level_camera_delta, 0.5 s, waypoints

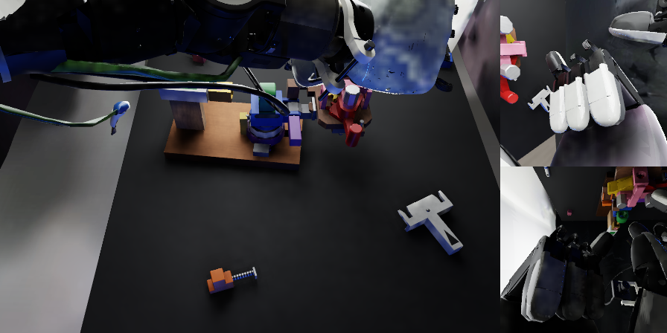R 172 262 407, -59 56 -58, 53 -27 -80, 21, tips 40 95 67, 43 49 71, 23 74 4, 38 72 -10, 49 71 -26. L 108 320 354, -2 96 27, 100 2 -1, 69, tips 30 -120 77, 32 -25 80, 17 -76 7, 31 -76 -4, 42 -80 -24. Camera 463, -2 83 56, 100 3 0

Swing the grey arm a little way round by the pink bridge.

R500500500500500500505t500499500i500501500m500500500 L500542511500500500506t500500500i500500500
